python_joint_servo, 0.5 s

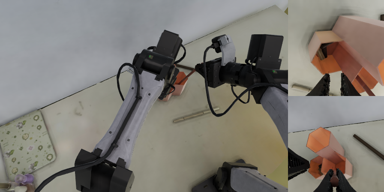R joints -33 71 50 -30 -40 -13, 323 -308 170, 75 28 -60, 7 -94 -34, 6. L joints -51 141 139 -67 4 -81, 349 -207 102, 17 -31 -93, 46 -81 36, 15. Camera 104 -2 700, 37 -19 -91, -46 -89 0
right.servo_j([-0.570, 1.243, 0.870, -0.520, -0.692, -0.232])
right.gripper.move(0.006)
left.servo_j([-0.885, 2.469, 2.428, -1.167, 0.068, -1.412])
left.gripper.move(0.015)

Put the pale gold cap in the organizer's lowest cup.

right.servo_j([-0.542, 1.240, 0.761, -0.337, -0.659, -0.188])
right.gripper.move(0.000)
left.servo_j([-0.885, 2.474, 2.413, -1.155, 0.069, -1.412])
